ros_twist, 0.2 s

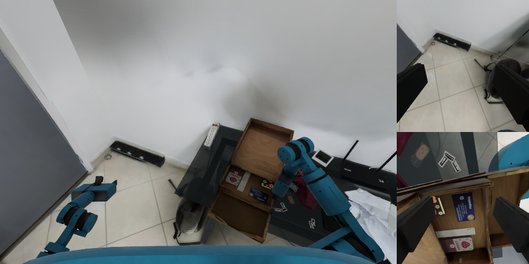R 467 -349 174, 0 0 -100, -79 62 0, 67. L 534 433 132, 76 4 -65, 3 -100 -2, 72. Base. Camera 61 -1 935, 71 0 -70, -1 -100 0

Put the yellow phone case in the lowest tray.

right_twist: {linear: {x: -0.039, y: -0.068, z: 0.057}, angular: {x: 0.00, y: -0.03, z: -0.23}}
right_gripper: {position: 0.072}
left_twist: {linear: {x: 0.000, y: 0.000, z: 0.000}, angular: {x: 0.00, y: 0.00, z: 0.00}}
left_gripper: {position: 0.072}
cmd_vel: {linear: {x: 0.000, y: 0.000}, angular: {z: 0.00}}
